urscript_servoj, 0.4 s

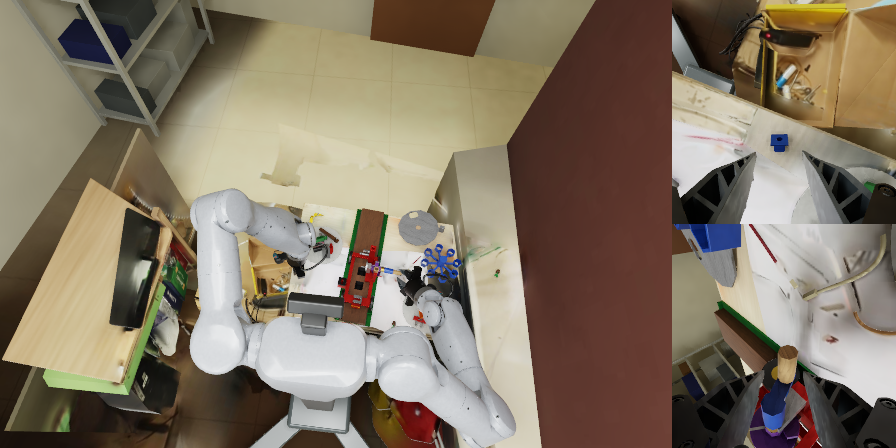R joints 58 40 -89 -110 153 8 -24, 368 -244 66, 66 44 -61, -70 7 -71, 30. L joints -21 -78 63 -101 73 -37 2, 354 118 64, -2 8 -100, 93 38 1, 36. Camera -155 -47 1355, 48 3 -88, 10 -99 2
servoj([1.0059, 0.6901, -1.5560, -1.9250, 2.6771, 0.1319, -0.4147]) # right
rq_move(161) # right
servoj([-0.3706, -1.3645, 1.0920, -1.7570, 1.2708, -0.6439, 0.0409]) # left
rq_move(144) # left

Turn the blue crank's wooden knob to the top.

servoj([1.0394, 0.7025, -1.5871, -1.9056, 2.6662, 0.1240, -0.4183]) # right
rq_move(160) # right
rq_move(146) # left
